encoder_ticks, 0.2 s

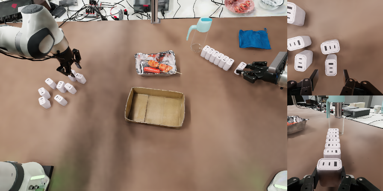R joints 50 47 -55 -141 131 94 -151, 549 -443 48, 59 68 -44, 76 -65 0, 44. L joints -13 14 -1 -133 0 147 -81, 504 405 91, -1 -1 -100, 92 -38 0, 54. Camera 7 0 782, 46 7 -89, 4 -100 -5
2612,2585,1427,446,3537,3114,332,44,1896,2205,2039,532,2052,3717,1122,54

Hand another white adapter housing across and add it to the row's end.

2612,2587,1426,448,3538,3112,340,4,1897,2208,2038,535,2051,3716,1123,53
